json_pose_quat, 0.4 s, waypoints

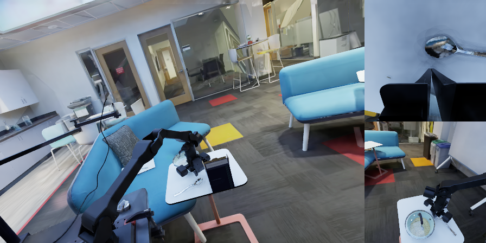R 375 361 30, -3 10 -99, -97 -25 1, 0. Camera 256 -441 623, 16 93 -33, 92 -26 -29
{"arm": {"position": [0.375, 0.361, 0.030], "rotation": [0.029, -0.791, 0.610, 0.043], "gripper": 0.000}}

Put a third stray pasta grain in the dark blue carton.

{"arm": {"position": [0.381, 0.382, 0.170], "rotation": [0.130, -0.867, 0.480, 0.006]}}
